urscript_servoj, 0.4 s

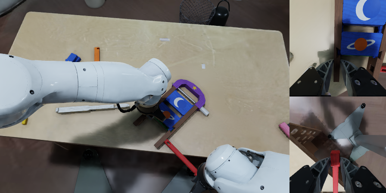R joints 27 -35 -71 -125 -89 -37 12, 258 -228 29, 2 4 -100, -79 61 1, 22. L joints 1 -87 32 -67 -146 51 38, 434 -24 25, 0 1 -100, -57 -82 -1, 16. Camera 181 -62 745, 41 7 -91, 17 -99 0
servoj([0.4655, -0.6037, -1.2334, -2.1859, -1.5457, -0.6542, 0.2172]) # right
rq_move(185) # right
servoj([0.0214, -1.5126, 0.5541, -1.1686, -2.5489, 0.8927, 0.6577]) # left
rq_move(204) # left

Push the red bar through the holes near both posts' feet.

servoj([0.4329, -0.6423, -1.1867, -2.1674, -1.5030, -0.6487, 0.2339]) # right
rq_move(255) # right
servoj([0.0258, -1.5154, 0.5506, -1.1679, -2.5519, 0.8950, 0.6519]) # left
rq_move(255) # left
